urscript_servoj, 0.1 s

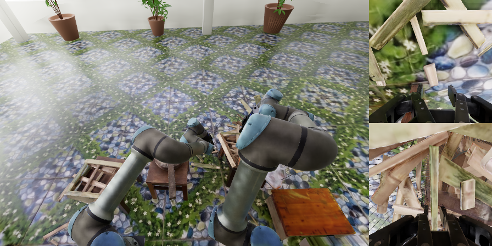R joints 61 -68 95 -108 -73 -120, 595 -371 322, 0 33 -94, -100 0 0, 24. L joints 52 -21 64 -151 -118 57, 674 -227 56, -8 -52 -85, 99 -14 0, 53. Camera -84 -8 1150, 69 0 -73, -3 -100 -3
servoj([1.0567, -1.1868, 1.6536, -1.8822, -1.2784, -2.0887]) # right
rq_move(184) # right
servoj([0.9158, -0.3611, 1.1226, -2.6295, -2.0655, 0.9991]) # left
rq_move(102) # left

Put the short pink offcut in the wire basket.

servoj([1.0457, -1.2197, 1.5957, -1.7898, -1.2809, -2.0965]) # right
rq_move(183) # right
servoj([0.9006, -0.3153, 1.0896, -2.6361, -2.0532, 1.0055]) # left
rq_move(103) # left
